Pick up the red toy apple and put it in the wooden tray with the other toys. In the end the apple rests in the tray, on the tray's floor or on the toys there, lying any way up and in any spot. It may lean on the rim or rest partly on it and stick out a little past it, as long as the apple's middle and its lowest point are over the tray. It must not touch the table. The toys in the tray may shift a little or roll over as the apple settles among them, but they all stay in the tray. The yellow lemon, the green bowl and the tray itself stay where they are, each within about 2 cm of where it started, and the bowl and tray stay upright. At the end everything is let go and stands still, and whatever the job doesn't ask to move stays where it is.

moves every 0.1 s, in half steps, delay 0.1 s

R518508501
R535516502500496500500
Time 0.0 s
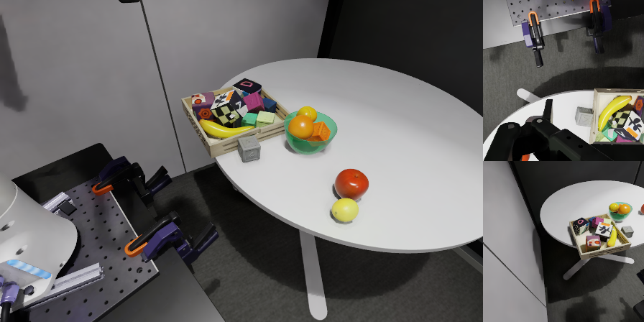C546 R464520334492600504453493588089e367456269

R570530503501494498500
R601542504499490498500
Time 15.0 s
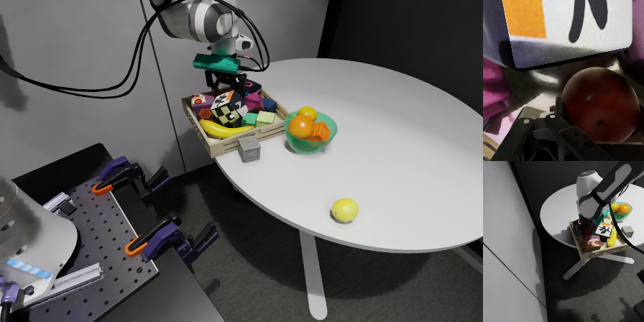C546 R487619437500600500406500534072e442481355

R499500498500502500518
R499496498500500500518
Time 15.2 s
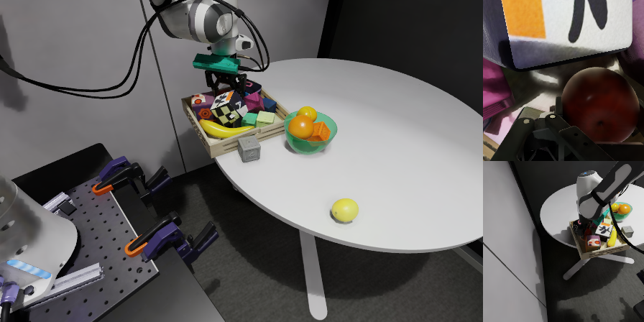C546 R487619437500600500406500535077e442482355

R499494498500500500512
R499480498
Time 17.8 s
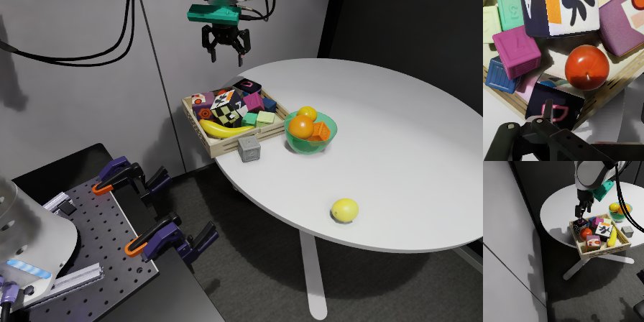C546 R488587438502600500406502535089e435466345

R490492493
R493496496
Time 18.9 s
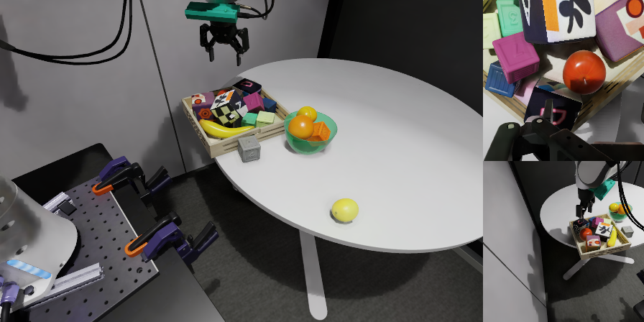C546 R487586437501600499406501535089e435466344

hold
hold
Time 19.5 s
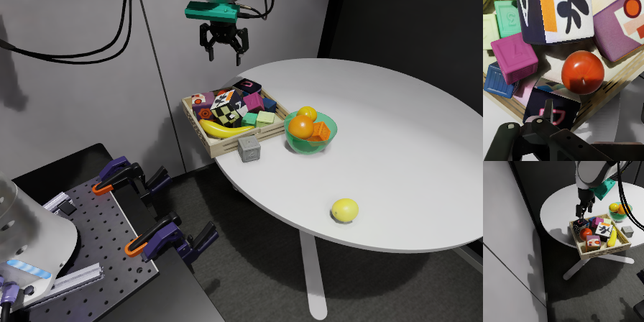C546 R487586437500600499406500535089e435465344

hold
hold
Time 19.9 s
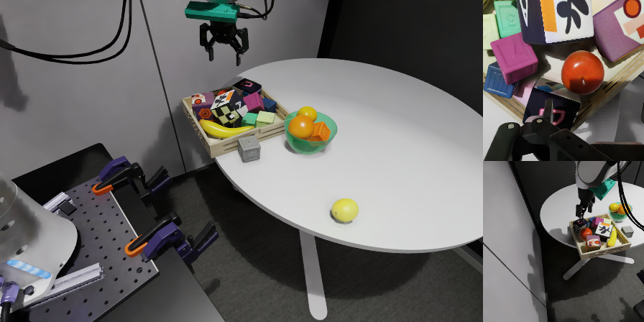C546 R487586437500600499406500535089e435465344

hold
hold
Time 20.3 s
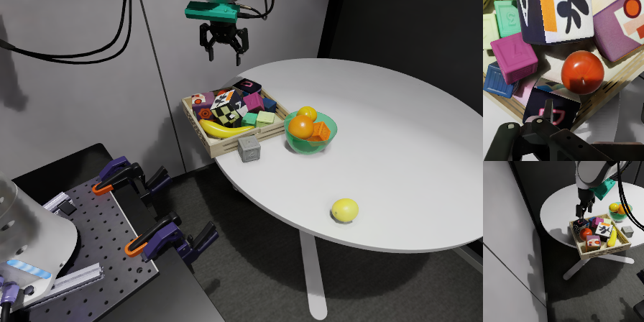C546 R487586437500600500406500535089e435465344

hold
hold
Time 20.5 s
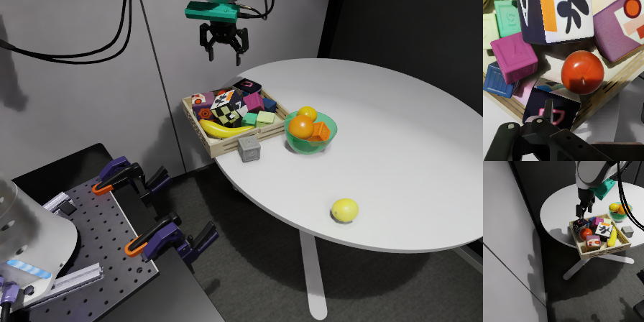C546 R487586437500600500406500535089e435465344

done
